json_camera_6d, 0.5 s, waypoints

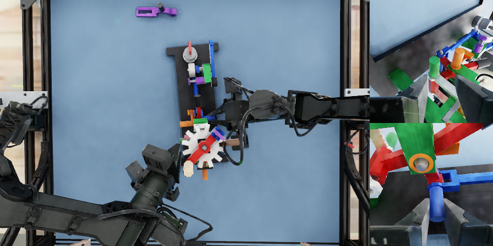R 76 -14 660, -84 13 53, -10 -99 9, 13. L -18 73 599, 45 -67 59, -9 -69 -72, 29. Camera 697, -3 2 -100
{"right": {"position": [0.076, -0.014, 0.660], "rotation": [-0.538, -0.020, -0.843, -0.100, -0.991, 0.087], "gripper": 0.013}, "left": {"position": [-0.018, 0.073, 0.599], "rotation": [-0.890, -0.264, 0.371, -0.094, -0.691, -0.717], "gripper": 0.029}}

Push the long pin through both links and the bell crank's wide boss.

{"right": {"position": [0.076, -0.014, 0.660], "rotation": [-0.538, -0.019, -0.843, -0.101, -0.991, 0.087], "gripper": 0.000}, "left": {"position": [-0.025, 0.083, 0.574], "rotation": [-0.891, -0.262, 0.372, -0.096, -0.691, -0.717], "gripper": 0.030}}
